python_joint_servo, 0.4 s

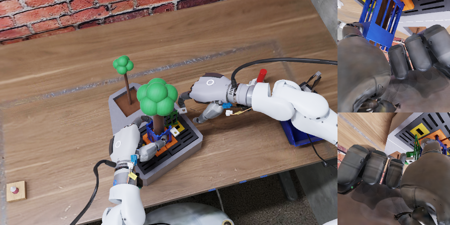R joints -48 -64 -20 -118 -22 13 25, 484 -119 159, 5 25 -97, -92 -36 -14, 38, tips -60 -141 231, -58 -190 232, -26 -148 133, -5 -150 127, 11 -158 120. L joints 57 46 47 -140 14 48 22, 455 -5 158, 26 -62 -74, 92 38 0, 50, tips -78 139 218, -78 202 218, -34 149 119, -15 153 120, 4 157 115. Camera 37 86 1112, 44 -13 -89, -29 -96 0
right.servo_j([-0.844, -1.123, -0.352, -2.067, -0.384, 0.233, 0.432])
right.gripper.move(0.038)
right.move_thumb(-0.060, -0.141, 0.231)
right.move_index(-0.058, -0.190, 0.232)
right.move_middle(-0.026, -0.148, 0.133)
right.move_ring(-0.005, -0.150, 0.127)
right.move_little(0.011, -0.158, 0.120)
left.servo_j([0.989, 0.795, 0.817, -2.451, 0.246, 0.838, 0.381])
left.gripper.move(0.050)
left.move_thumb(-0.078, 0.139, 0.218)
left.move_index(-0.078, 0.202, 0.218)
left.move_middle(-0.034, 0.149, 0.119)
left.move_ring(-0.015, 0.153, 0.120)
left.move_little(0.004, 0.157, 0.115)

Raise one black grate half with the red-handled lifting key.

right.servo_j([-0.935, -1.196, -0.267, -2.089, -0.305, 0.189, 0.353])
right.gripper.move(0.041)
right.move_thumb(-0.060, -0.142, 0.231)
left.servo_j([1.002, 0.816, 0.793, -2.490, 0.229, 0.844, 0.369])
left.gripper.move(0.005)
left.move_index(-0.078, 0.201, 0.218)
